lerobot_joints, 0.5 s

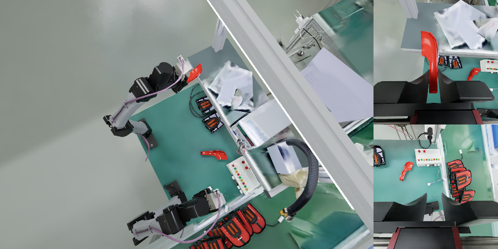R joints -3 50 91 -82 9 -4, 151 -268 340, 73 -20 -66, -12 -98 16, 41. L joints 8 76 109 -63 3 2, 318 266 407, 86 6 -50, 7 -100 0, 22. Camera 124 -100 1252, 11 20 -97, 88 -48 0
{"right_j1.pos": -3.4, "right_j2.pos": 49.6, "right_j3.pos": 90.6, "right_j4.pos": -82.4, "right_j5.pos": 8.9, "right_j6.pos": -4.5, "right_grip.pos": 47, "left_j1.pos": 7.9, "left_j2.pos": 75.8, "left_j3.pos": 108.6, "left_j4.pos": -63.1, "left_j5.pos": 3.3, "left_j6.pos": 2.3, "left_grip.pos": 26}

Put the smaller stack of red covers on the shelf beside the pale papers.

{"right_j1.pos": -3.4, "right_j2.pos": 49.6, "right_j3.pos": 90.6, "right_j4.pos": -82.4, "right_j5.pos": 8.9, "right_j6.pos": -4.5, "right_grip.pos": 48, "left_j1.pos": 9.5, "left_j2.pos": 97.9, "left_j3.pos": 127.1, "left_j4.pos": -61.8, "left_j5.pos": 7.6, "left_j6.pos": 4.4, "left_grip.pos": 0}
